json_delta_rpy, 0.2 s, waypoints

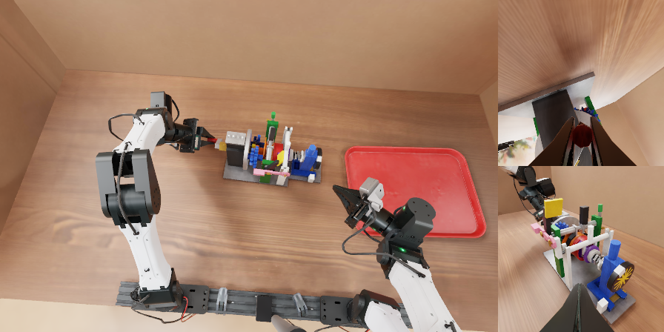R 288 -163 180, 63 76 -18, 77 -64 0, 0. L 462 197 70, 22 -72 -66, 93 -4 36, 15. Camera 36 57 868, 40 1 -92, 7 -100 2

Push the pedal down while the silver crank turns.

{"right": {"position": {"x": -0.3, "y": 0.1, "z": 0.1}}, "left": {"position": {"x": -6.1, "y": -1.0, "z": -5.0}, "rotation": {"roll": 0.5, "pitch": 0.8, "yaw": 0.0}, "grip": 0.11}}
